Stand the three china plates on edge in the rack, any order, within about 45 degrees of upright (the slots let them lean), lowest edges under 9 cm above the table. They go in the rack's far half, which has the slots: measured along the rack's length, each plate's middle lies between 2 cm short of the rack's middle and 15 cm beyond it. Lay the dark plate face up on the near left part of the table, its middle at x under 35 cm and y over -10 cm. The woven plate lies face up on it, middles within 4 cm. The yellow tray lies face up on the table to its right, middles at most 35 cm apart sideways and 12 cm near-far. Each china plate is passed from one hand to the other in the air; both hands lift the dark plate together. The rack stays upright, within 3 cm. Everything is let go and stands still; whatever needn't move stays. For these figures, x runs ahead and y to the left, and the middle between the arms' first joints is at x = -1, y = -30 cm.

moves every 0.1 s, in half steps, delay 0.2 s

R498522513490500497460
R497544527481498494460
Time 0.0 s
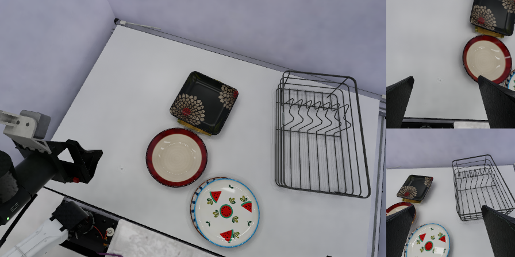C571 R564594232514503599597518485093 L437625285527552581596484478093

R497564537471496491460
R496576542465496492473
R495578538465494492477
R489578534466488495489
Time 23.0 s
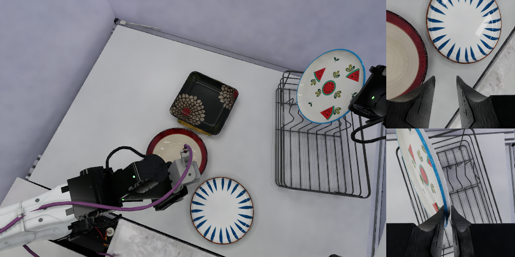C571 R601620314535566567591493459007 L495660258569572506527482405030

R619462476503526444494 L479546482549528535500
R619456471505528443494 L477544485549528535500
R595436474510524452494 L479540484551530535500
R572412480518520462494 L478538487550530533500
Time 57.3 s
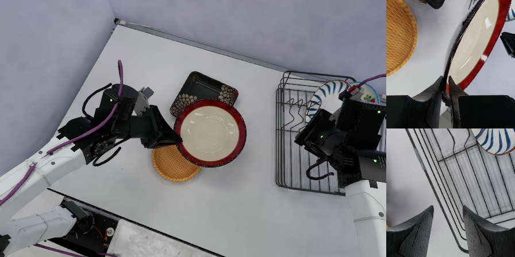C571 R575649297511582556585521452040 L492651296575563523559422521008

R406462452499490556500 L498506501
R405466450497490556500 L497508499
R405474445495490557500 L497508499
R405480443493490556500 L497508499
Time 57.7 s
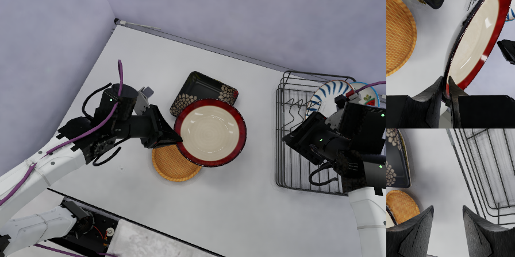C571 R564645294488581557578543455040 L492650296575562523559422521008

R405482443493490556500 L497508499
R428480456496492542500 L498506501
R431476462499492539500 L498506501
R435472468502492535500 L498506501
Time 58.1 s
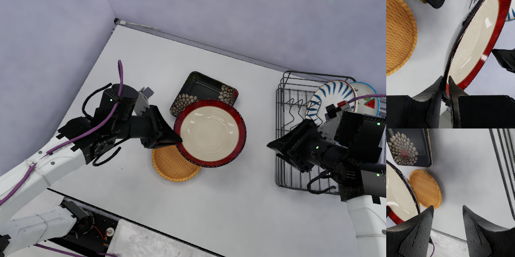C571 R553646288468578553566559453040 L492651296574563522559422521008

R435474468502490535500 L498504501
R447474472503492526500 L499504503
R452474475505492524500 L499504503
R457474475504492522500 L499504503
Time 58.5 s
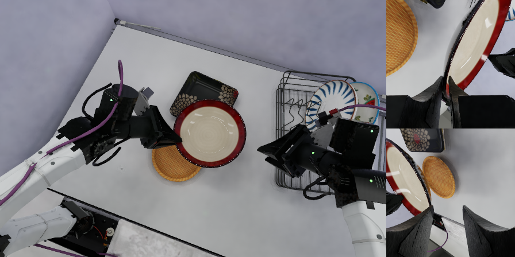C571 R546645286456573552557568453040 L492651296574563522559422521008

R458476473503492520500 L498504501
R461476474502492518500 L498504501
R463478473502492518500 L499504503
R463478473504492518500 L499504503
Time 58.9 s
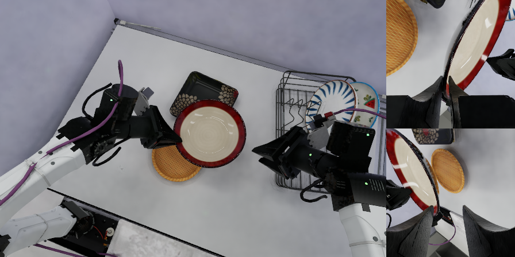C571 R543644286450569552551572453040 L492651296574563522560422521008

R463480473504492518500 L499504503
R470480475505492513500
R475478477503492509500
R480480480504492505500
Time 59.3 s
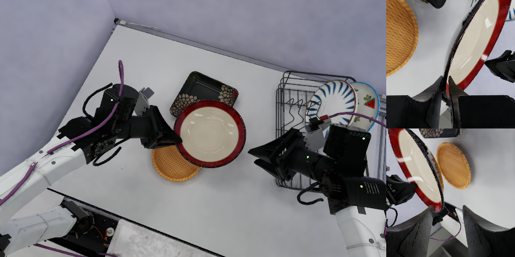C571 R540644284445566551546575453040 L492651296574563522560423521008

R482482479503492503500
R484482480503492503500
R484482480503492503500
R487484481503494503500
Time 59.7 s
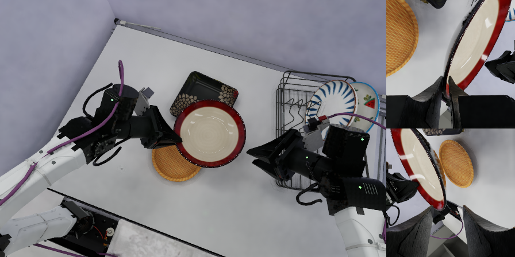C571 R539644284444565551545576454040 L492651296574563522560423521008

R490490484
R495500487
R499508492
R501512496
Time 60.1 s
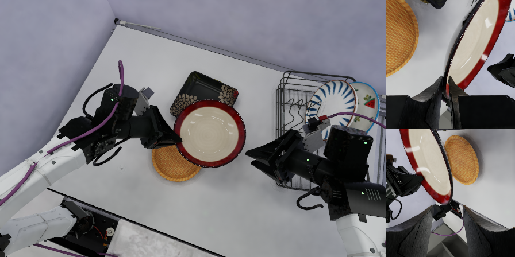C571 R537640283442562552545578458040 L492651296574563522560423521008

R501508497
R503506501
R503506501
R503504501
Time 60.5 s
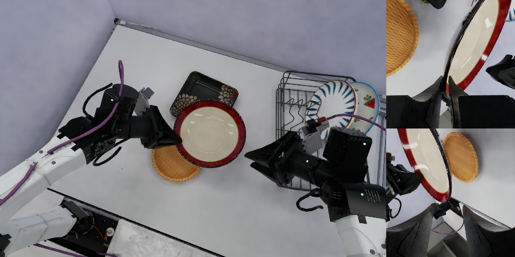C571 R537641282441563551545578457040 L492651296574563522560423521008

R501504502
R501504504
R501504504
R501502504
R501502504
R501504504
R501502502
R501502502
hold
R487520511
R472536521501500496500
R462546531
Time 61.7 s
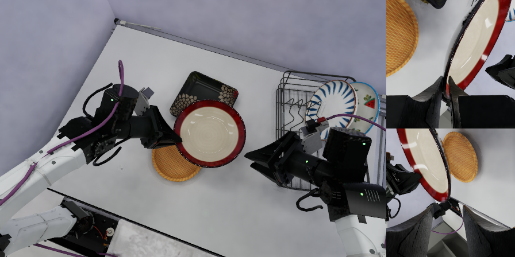C571 R537641282441563551546578457040 L492651296574563522560423521008

R461544540
R469536548504506499500
R474532550506508500500
R483518540506508500500
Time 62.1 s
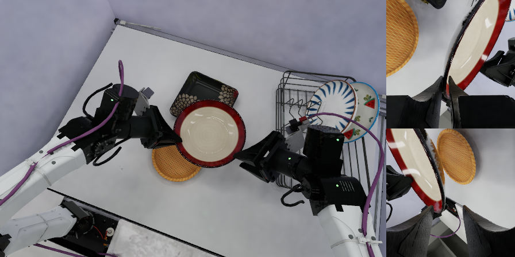C571 R530649284440565547548576456040 L492651296574563522560423521008

R493506528506508500500
R501494519506508500500
R504492516506506500500
R502494512504506499460
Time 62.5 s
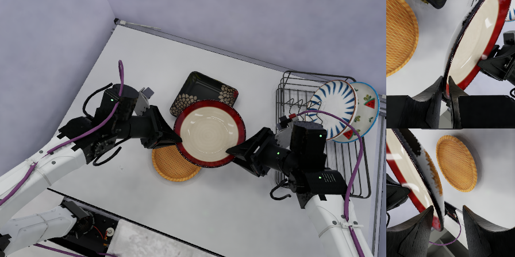C571 R527653288441564548548576456040 L492651296574563522560423521008

R502494510504506499460
R501496508502504499474
R502496506502504499495
R502496506502504499495
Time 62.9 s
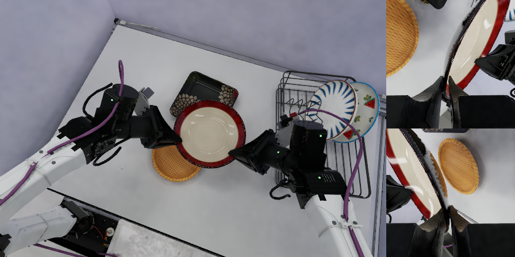C571 R527653289441564549547577457006 L492651296574563522560423521008

R502496506502504499495
R501496504 L501500497499500498523
R503496503 L499500498499500498523
R503494503 L499500498499500498520
